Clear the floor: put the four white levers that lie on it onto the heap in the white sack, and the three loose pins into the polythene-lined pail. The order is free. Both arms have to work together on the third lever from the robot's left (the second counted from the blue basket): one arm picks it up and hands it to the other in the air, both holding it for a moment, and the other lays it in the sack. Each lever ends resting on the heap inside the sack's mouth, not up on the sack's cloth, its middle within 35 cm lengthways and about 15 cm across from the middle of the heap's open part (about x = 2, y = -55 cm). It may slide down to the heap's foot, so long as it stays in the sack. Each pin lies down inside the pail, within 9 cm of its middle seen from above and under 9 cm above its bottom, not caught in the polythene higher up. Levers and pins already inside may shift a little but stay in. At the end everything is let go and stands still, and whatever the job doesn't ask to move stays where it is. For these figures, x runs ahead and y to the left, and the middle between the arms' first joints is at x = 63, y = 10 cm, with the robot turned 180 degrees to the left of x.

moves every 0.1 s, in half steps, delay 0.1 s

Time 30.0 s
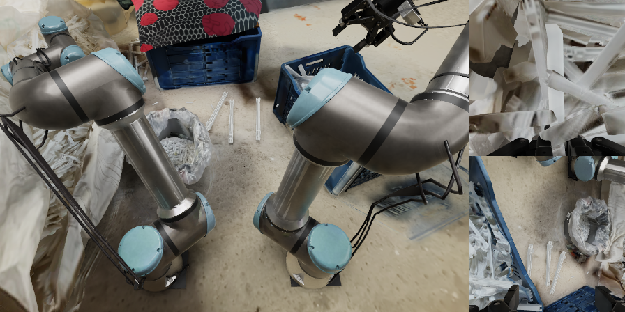C559 R574623416443582499418443498087 L349713444487599495407486467016

L500498500500500500525
L500498500500500500525
L504474500500500500522
L508450499500500500506
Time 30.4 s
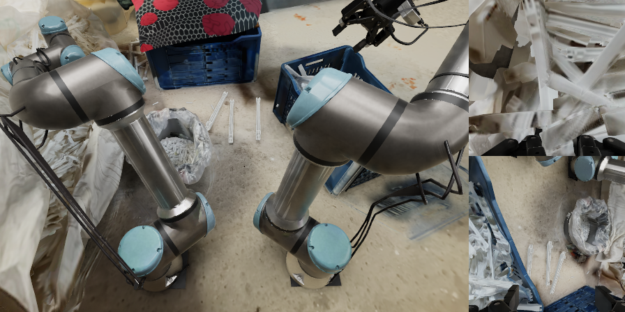C559 R574623416443582499418443498087 L349713444487599495407486467038

L522410494
L537376491
L562360479502508500500
L586352467502514498500
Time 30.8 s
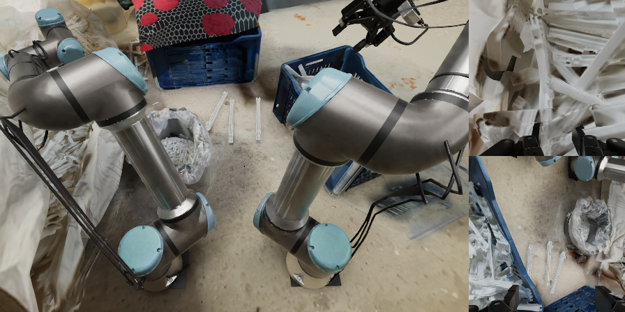C559 R574623416443582499418443498087 L351704444488599494407486467041

L611358453502522496500
L593396458500520496500
L604404451500522496500
L604414449500522496500
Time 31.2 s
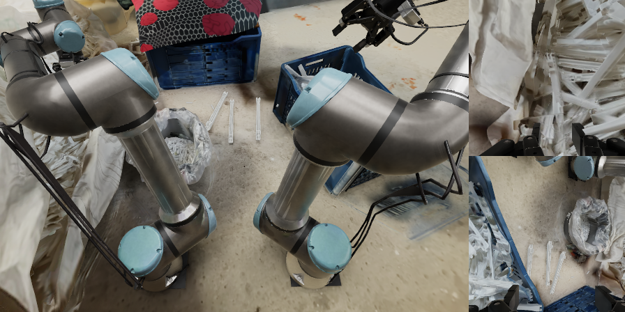C559 R574623416443582499418443498087 L362688439488599496404488473041

L610416447500522496500
L598426452500520496500
L585438459500518496500
L560456471500512498500
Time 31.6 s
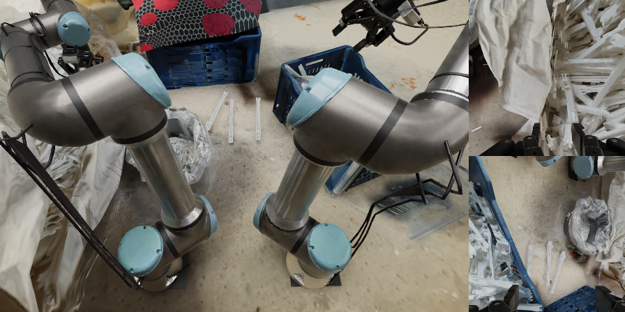C559 R574623416443582499418443498087 L374678433490599496402489482041

L539472483502508498500
L521484490
L512492495
L506496498
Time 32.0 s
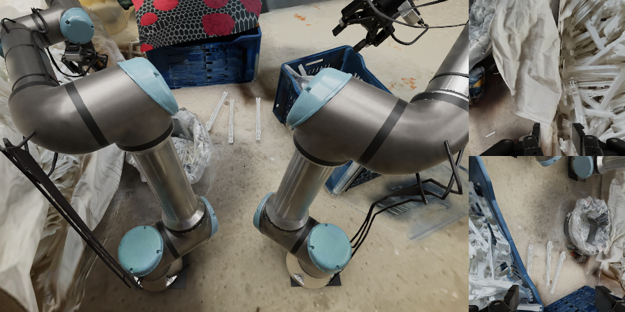C559 R574623416443582499418443498087 L379675431490599497402490485041

L504496500
hold
hold
hold
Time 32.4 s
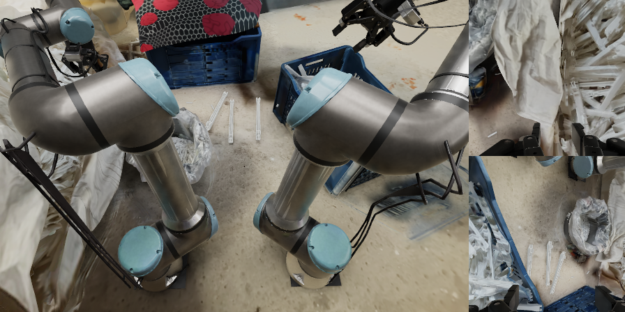C559 R574623416443582499418443498087 L380674430491600497401490486041

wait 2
L517512513500504500500
L568544547500512498500
L648590590500524496500
L745644628499536492500
L720630610499532492500
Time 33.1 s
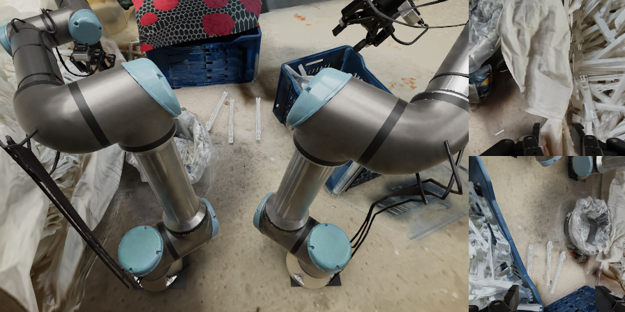C559 R574623416443582499418443498087 L388678435491600498401491490041

L671600580500524494500
L725624578500530494500
L675596554500524494500
L766638559499534492500
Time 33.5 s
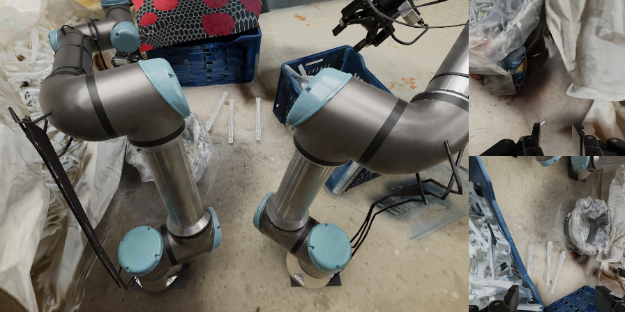C559 R574623416443582499418443498087 L413692448494600500400494503041

L714612541500528494500
L781644529499536492500
L718612516500528494500
L759632499498532494500
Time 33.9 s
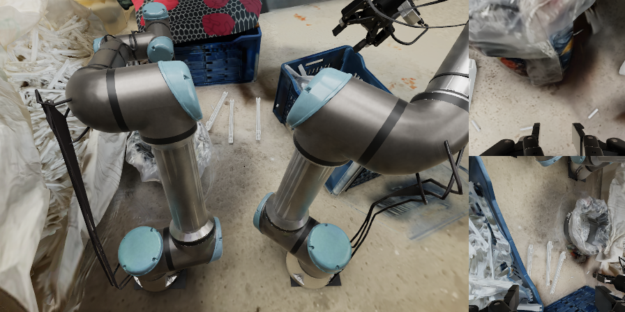C559 R574623416443582499418443498087 L441706454496600501401496516041

L694600494498524494500
L707606481498524494500
L673590478498520496500
L627568480498516496500
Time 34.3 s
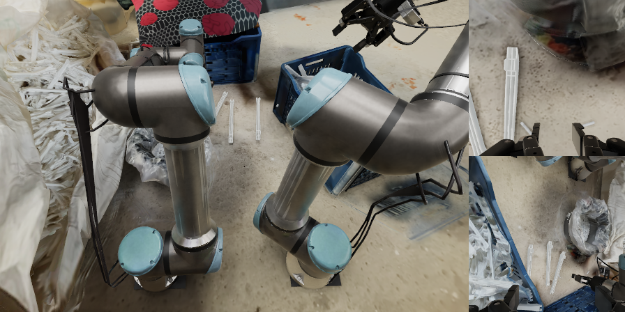C559 R574623416443582499418443498087 L468719454499600501404499527041

L583546483498510498500
L545528490498506498500
L522516494
L510510495
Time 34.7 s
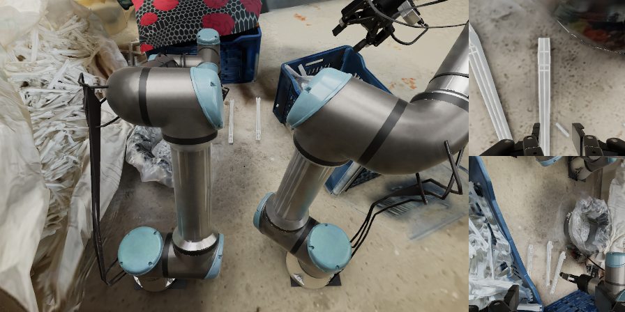C559 R574623416443582499418443498087 L480725452500600500405500532041

L504508498
L502506498
L500504498
hold
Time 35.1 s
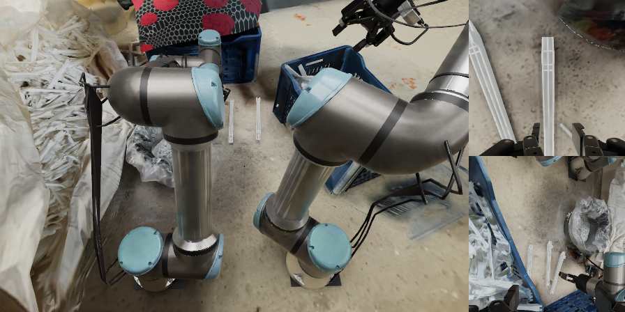C559 R574623416443582499418443498087 L481726452500600500406500533041

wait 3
L500510498500498502500
L503522494
L505526494502496502500
L505534494
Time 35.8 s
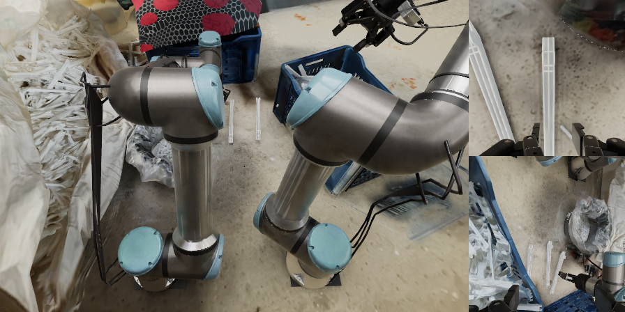C559 R574623416443582499418443498087 L481727451500600499405500532041

L504540496
L502544498
L502546500
L502534500500500500460
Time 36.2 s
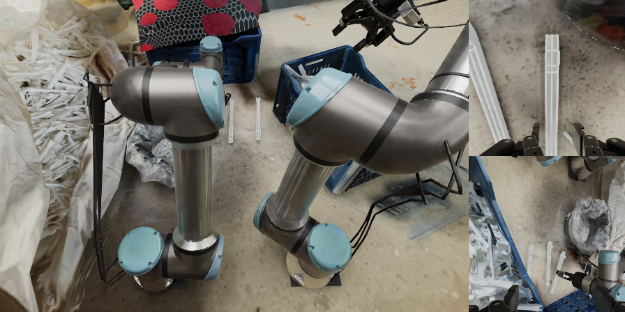C559 R574623416443582499418443498087 L482732451500600500405500531041

L502524500500500500460
L502512500500500500460
L502506500
L500502500500500500469
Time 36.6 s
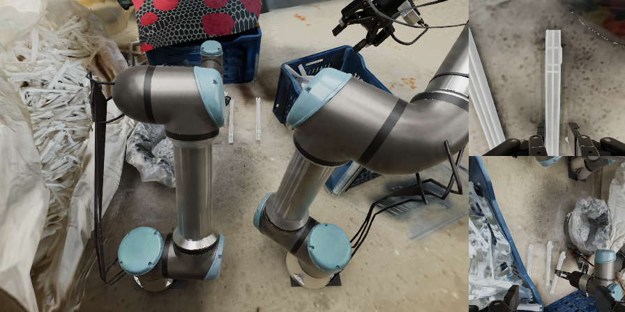C559 R574623416443582499418443498087 L482735451500600500405500531023

L502502500500500500484
L502478502500498500485
L504456506500496500485
L507414509500492500490
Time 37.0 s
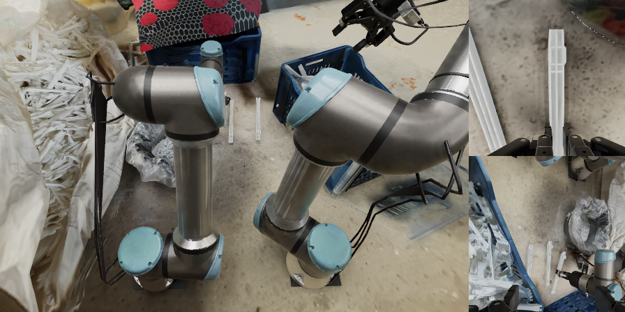C559 R574623416443582499418443498087 L482735450500600500405500531015

L507376517500488500490
L506342520502486500490
L502322520502484500490
L501356516502488500490
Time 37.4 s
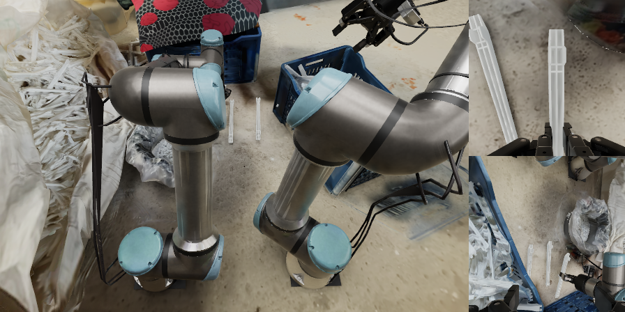C559 R574623416443582499418443498087 L482723452500600499404500527015

L485352509502486500490
L470348502502486500490
L443342493502484500490
L420336484502482500490
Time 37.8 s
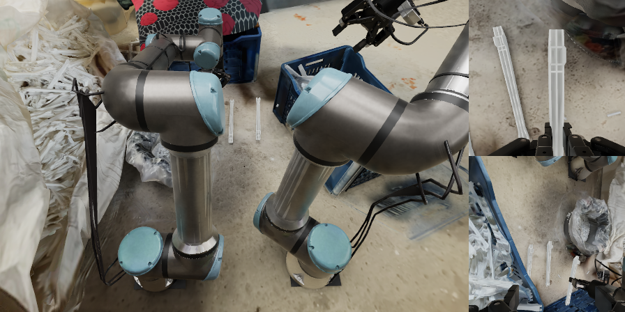C559 R574623416443582499418443498087 L481706453500600500402500521015

L433372485500486500490
L414382475500486500490
L399390468500486500490
L378388460502484500490
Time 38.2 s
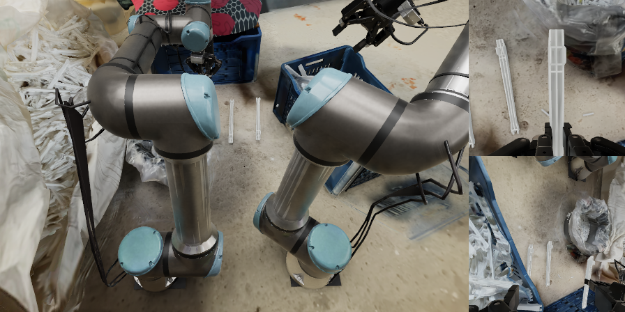C559 R574623416443582499418443498087 L473690451500600499401500515015

L362386453502482500490
L391410463502486500490
L386410459502486500490
L382410457500486500490
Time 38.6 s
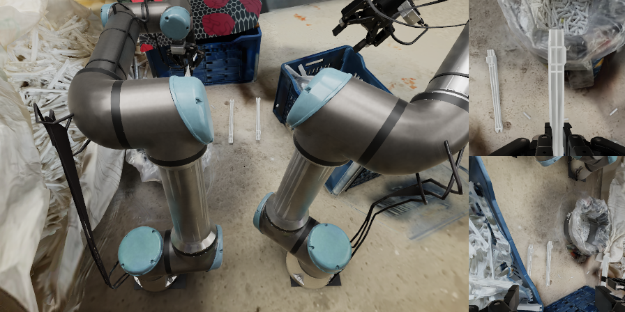C559 R574623416443582499418443498087 L458678447500600500400500508015

L370402452500484500490
L357392449502482500490
L388414459502486502490
L384412457502486502490
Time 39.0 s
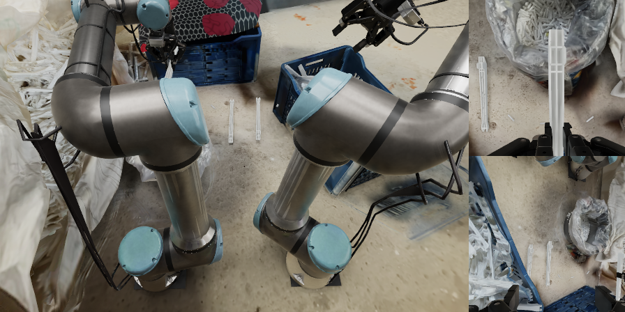C559 R574623416443582499418443498087 L444668441500600499400500502015

L382410457502486502490
L370400452502484500490
L357392449502482500490
L388414459500486500490
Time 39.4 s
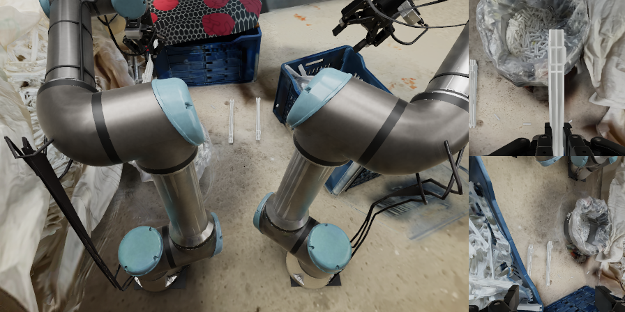C559 R574623416443582499418443498087 L430658436500600500400500496015

L394418460500486500490
L401422462500488500490
L411430465502490502490
L421438468502490502490
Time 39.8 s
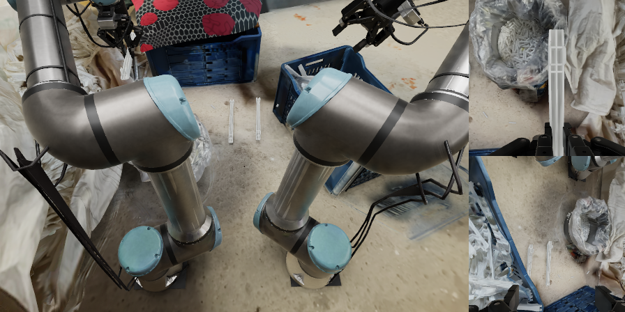C559 R574623416443582499418443498087 L416648432500600499400500490015

L444454476502494502490
L463468485
L479478490
L490484495
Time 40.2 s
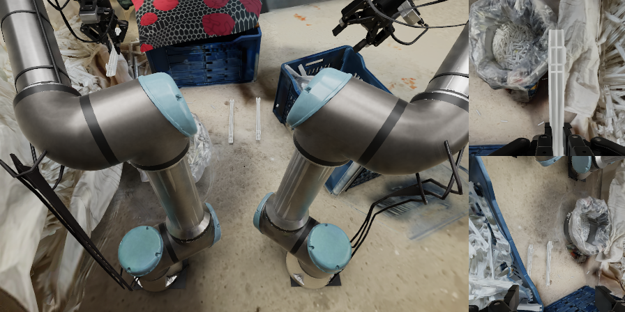C559 R574623416443582499418443498087 L409643429500600500401500487015

L494488497
L496490496
L498492496
L498494498
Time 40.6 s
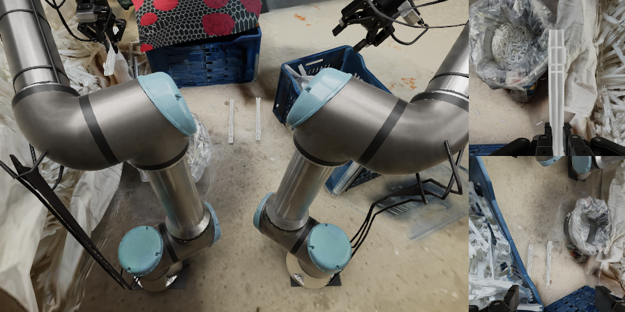C559 R574623416443582499418443498087 L408642429500600500401500487015

hold
hold
hold
hold
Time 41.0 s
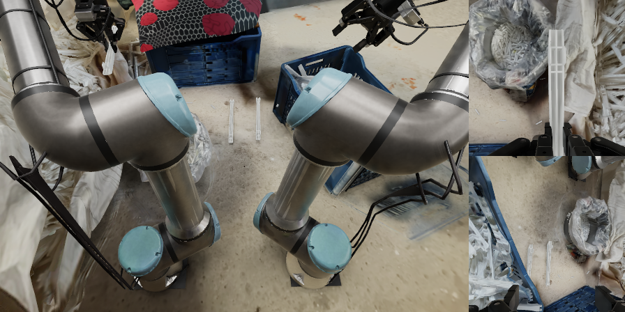C559 R574623416443582499418443498087 L408641428499600500401499487015

hold
L485518511500498500490
L437558537498494502490
L369620567498488506490
L297694591497480512490
L320674577497482510490
L281720576495478512490
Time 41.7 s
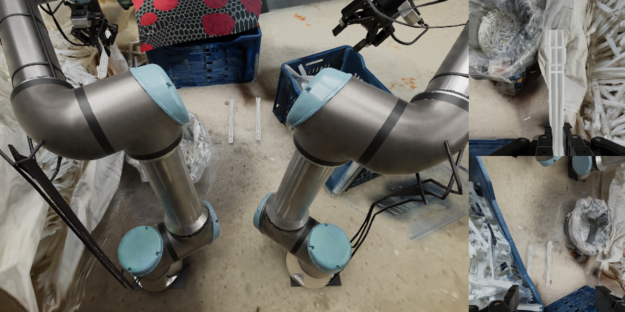C559 R574623416443582499418443498087 L395652435497600500402497483015

L336668552497484510490
L305708544495482510490
L354662528497486508490
L331694518497484510490
